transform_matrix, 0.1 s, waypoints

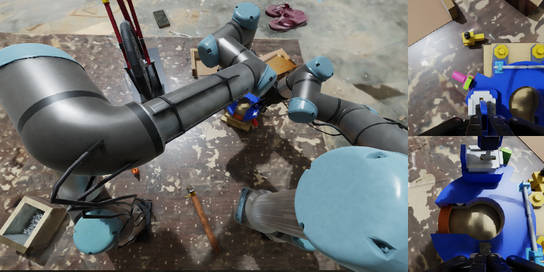R 483 -246 113, 16 31 -94, 89 -46 0, 0. L 554 -122 166, 1 -2 -100, -46 -89 1, 8. Camera 82 12 780, 36 -3 -93, -1 -100 2
right matrix: 0.428 0.890 0.156 0.483 0.834 -0.456 0.310 -0.246 0.347 -0.003 -0.938 0.113; gripper: 0.000
left matrix: 0.889 -0.458 0.013 0.554 -0.458 -0.889 -0.021 -0.122 0.022 0.012 -1.000 0.166; gripper: 0.008

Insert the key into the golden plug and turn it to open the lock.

right matrix: 0.423 0.892 0.159 0.484 0.838 -0.452 0.307 -0.246 0.346 0.003 -0.938 0.114
left matrix: 0.888 -0.459 0.015 0.553 -0.459 -0.888 -0.023 -0.122 0.024 0.013 -1.000 0.160; gripper: 0.000
